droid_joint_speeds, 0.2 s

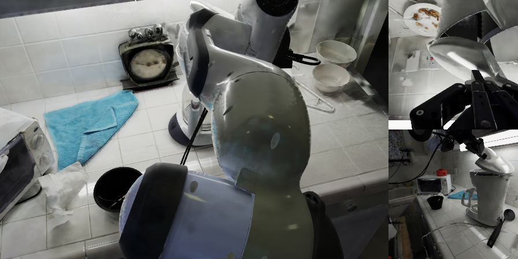R joints 18 -22 -50 -125 -3 156 -19, 533 -363 381, 71 -20 -67, 27 96 0, 0. Camera -209 3 908, 65 -21 -73, -31 -95 0

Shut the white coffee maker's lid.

[-0.02, 0.01, 0.02, -0.19, 0.00, 0.19, 0.02, 1.00]
